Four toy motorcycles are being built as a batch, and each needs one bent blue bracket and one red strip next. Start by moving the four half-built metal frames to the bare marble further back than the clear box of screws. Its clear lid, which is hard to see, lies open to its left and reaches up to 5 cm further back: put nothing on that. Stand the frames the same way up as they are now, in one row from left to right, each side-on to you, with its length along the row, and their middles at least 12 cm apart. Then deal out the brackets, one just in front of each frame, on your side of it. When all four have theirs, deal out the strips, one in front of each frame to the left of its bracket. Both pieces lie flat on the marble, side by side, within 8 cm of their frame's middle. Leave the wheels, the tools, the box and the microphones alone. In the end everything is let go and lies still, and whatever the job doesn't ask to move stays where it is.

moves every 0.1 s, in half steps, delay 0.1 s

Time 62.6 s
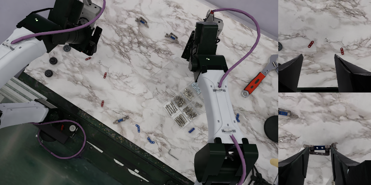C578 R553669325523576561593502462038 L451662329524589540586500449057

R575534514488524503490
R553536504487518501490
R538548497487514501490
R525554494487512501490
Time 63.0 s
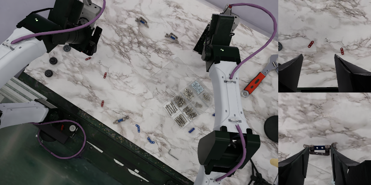C578 R565670329530576557588502452038 L451662329524589540586500449057

R521554499489510502490
R521548499492510503490
R516546495492508503490
R511540495494506502490
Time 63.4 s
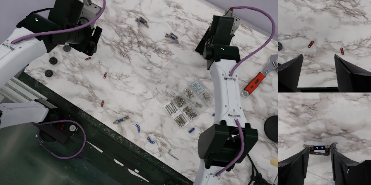C578 R568676330531578554586501449038 L451662329524589540586500449057

R505538497496504500490
R501540497
R501546497494502502490
R498552494492502503490
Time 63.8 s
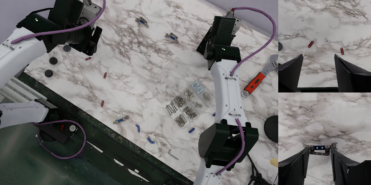C578 R569676330532577555586501448038 L451662329524589540586500449057

R499558491491502501490
R498554489492502503490
R498546489492502503490
R498540489492502503490
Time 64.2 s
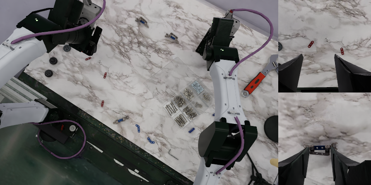C578 R569679330532578554586501448038 L451662329524589540586500449057

R499536491494502502490
R499536491494502502490
R498536489492502503490
R498532489492502503490
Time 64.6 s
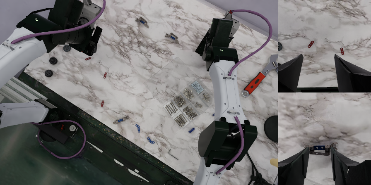C578 R569680331532578554586501448038 L451662329524589540586500449057

R499526491494502502490
R498514494
R500502496
hold
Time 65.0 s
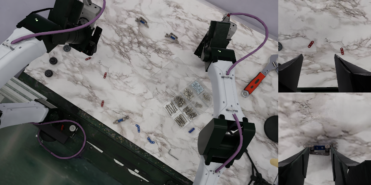C578 R569684330532579552585501448038 L451662329524589540586500449057

hold
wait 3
R499498498499500498520
R499498498500500500520
R498498501500500500520
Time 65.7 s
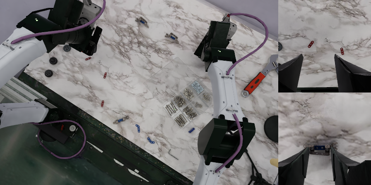C578 R569684329532579552585500447047 L451662329524589540586500449057

hold
hold
R498496501
R499496503
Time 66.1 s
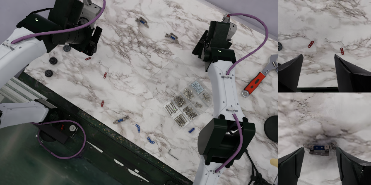C578 R569684329532580551585500447057 L451662329524589540586500449057

R499480503
R499462503
R494434502500494500500
R488412500502488499500
R469418482500482500500
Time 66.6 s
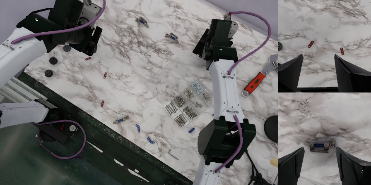C578 R569680329532580551585499447057 L451662329524589540586500449057

R449430464498474501500
R427438449498470501500
R416438450503470501500
R405444459507468500500
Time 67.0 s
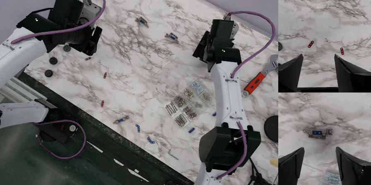C578 R566676322529583548588497452057 L451662329524589540586500449057

R405454466510468501500
R410462467511468502500
R415464467509470504500
R416462468511470502500
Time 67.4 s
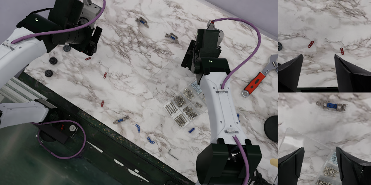C578 R553675313523584548593496463057 L451662329524589540586500449057

R414460469511470502500
R412462466511470502500
R412464463509470504500
R413468461509472504500
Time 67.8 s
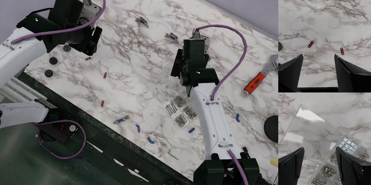C578 R540673304517585550596496474057 L451662329524589540586500449057

R413470461509472504500
R414470458508472505500
R414472458508470505500
R414474458508472505500
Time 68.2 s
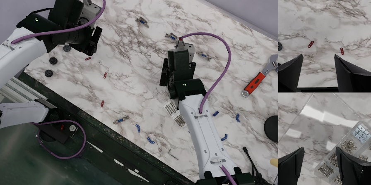C578 R530673297512585550598496483057 L451662329524589540586500449057

R414476455508472505500
R413476453506472506500
R413478453506472506500
R415478452506474506500
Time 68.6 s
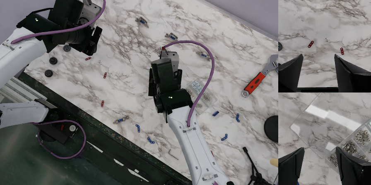C578 R519672289506586551600496494057 L451662329524589540586500449057

R416480450504474507500
R414482448504474507500
R417482448504476507500
R418484446503476508500
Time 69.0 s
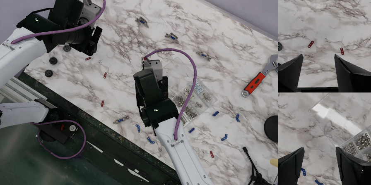C578 R507671282500586551600496507057 L451662329524589540586500449057

R418484446502478506500
R418486443500478507500
R421488439500480507500
R426492436499480506500
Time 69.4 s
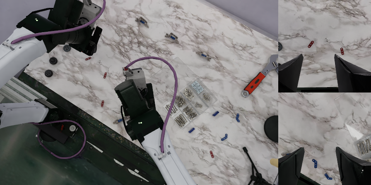C578 R495671275493586550598497518057 L451662329524589540586500449057

R431494437498482504500
R451492453498488504500
R462500460498490504500
R471504466499490503500
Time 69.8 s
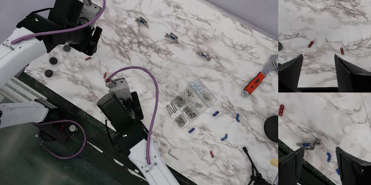C578 R483671266487587548596499528057 L451662329524589540586500449057

R471508466499488503500
R470508467499488503500
R472504478500490504500
R477504486502490506500
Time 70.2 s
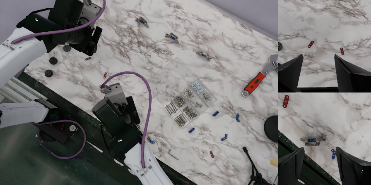C578 R481673263487588546595498531057 L451662329524589540586500449057

R482510490502490506500
R484514489500490504500
R481516489500488504500
R478518488499486506500
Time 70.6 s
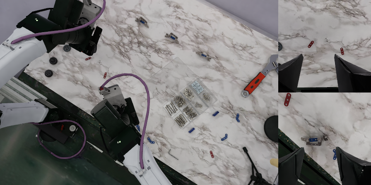C578 R481674262486588546595498532057 L451662329524589540586500449057

R481518489499486506500
R484516489498486504500
R485512491499488503500
R486510493499488503500
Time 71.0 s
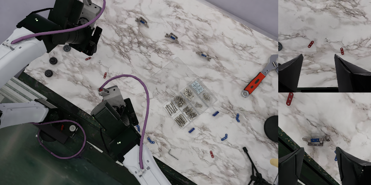C578 R480675262484587546594499534057 L451662329524589540586500449057

R487510491499490503500
R487512491499490503500
R489510490498492501500
R491506494498494501500
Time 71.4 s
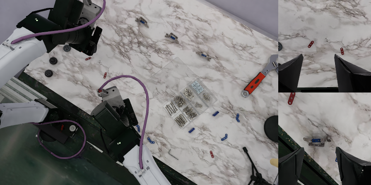C578 R479676261483587546593500536057 L451662329524589540586500449057

R494502499
hold
hold
hold
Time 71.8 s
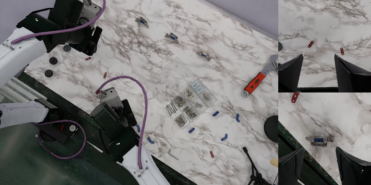C578 R478676260481587545592500538057 L451662329524589540586500449057

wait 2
R499512498500504500500
R498524497500506500500
R498524497500506500500
R500528496500506500500
R497522499503506501500
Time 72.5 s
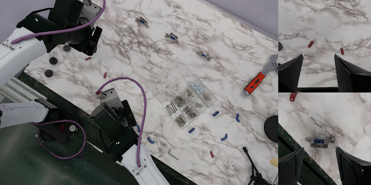C578 R478680260481588544592500539057 L451662329524589540586500449057

R498520501503506501500
R498516501503506501500
R499516503503508501500
R501516502503508501500
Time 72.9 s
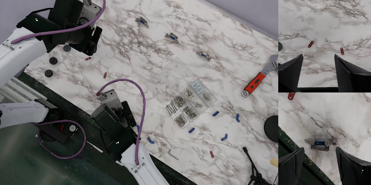C578 R477682260481588544592501539057 L451662329524589540586500449057

R501518502503508501500
R503518501502506499500
R504512502502506499500
R502506503503506501500
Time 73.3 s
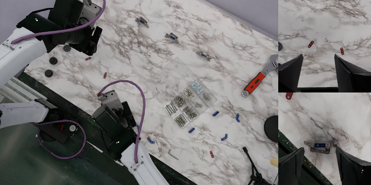C578 R477685260481588544592501538057 L451662329524589540586500449057

R504502502503506501500
R503502501503506501500
R503500501502506499500
R503500501502506499500
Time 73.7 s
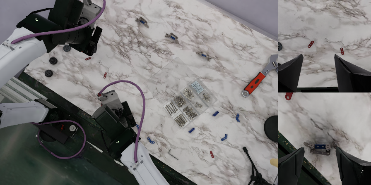C578 R477685260481588544592501538057 L451662329524589540586500449057

R503498501
hold
hold
hold
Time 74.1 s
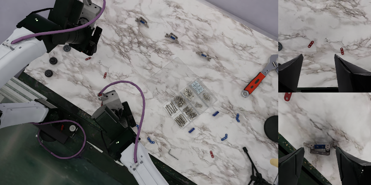C578 R477685260482587545593501536057 L451662329524589540586500449057

R502500499500500500460
R502500499500500500460
R502500499500500500460
R503500501500500500462
